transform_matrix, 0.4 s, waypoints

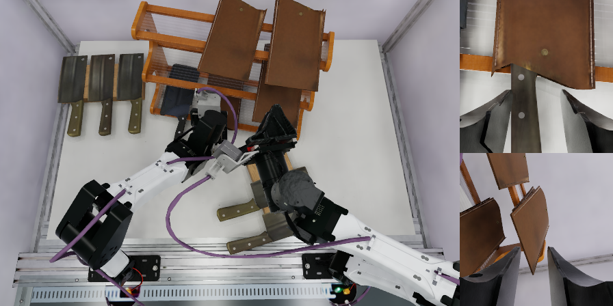R 316 -78 347, 97 25 4, 5 -31 95, 30. L 410 51 75, 81 -14 -57, -12 -99 7, 51. Camera 56 15 885, 31 -2 -95, -1 -100 1
right matrix: -0.252 0.045 0.967 0.316 0.917 -0.310 0.253 -0.078 0.311 0.950 0.036 0.347; gripper: 0.030
left matrix: 0.577 -0.119 0.808 0.410 -0.015 -0.991 -0.135 0.051 0.817 0.066 -0.573 0.075; gripper: 0.051

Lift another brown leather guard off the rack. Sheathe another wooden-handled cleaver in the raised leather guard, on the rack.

right matrix: -0.203 0.015 0.979 0.281 0.942 -0.268 0.200 -0.098 0.265 0.963 0.040 0.333
left matrix: 0.614 -0.094 0.784 0.334 -0.040 -0.995 -0.087 0.077 0.788 0.022 -0.615 0.107; gripper: 0.052
